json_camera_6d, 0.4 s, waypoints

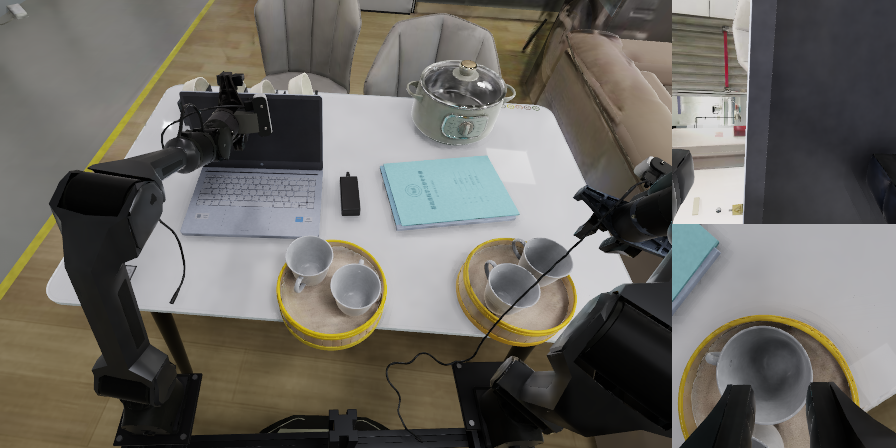R 434 23 607, 5 25 97, 76 62 -20, 24. L -209 -273 813, 9 -62 78, 1 78 62, 88. Camera 695, 2 -60 -80
{"right": {"position": [0.434, 0.023, 0.607], "rotation": [0.649, -0.744, 0.161, 0.760, 0.619, -0.201], "gripper": 0.024}, "left": {"position": [-0.209, -0.273, 0.813], "rotation": [0.996, 0.048, -0.081, 0.013, 0.782, 0.623], "gripper": 0.088}}

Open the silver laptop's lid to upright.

{"right": {"position": [0.435, 0.023, 0.607], "rotation": [0.645, -0.747, 0.163, 0.763, 0.616, -0.197], "gripper": 0.024}, "left": {"position": [-0.217, -0.319, 0.829], "rotation": [0.995, 0.087, -0.038, -0.031, 0.679, 0.734], "gripper": 0.087}}
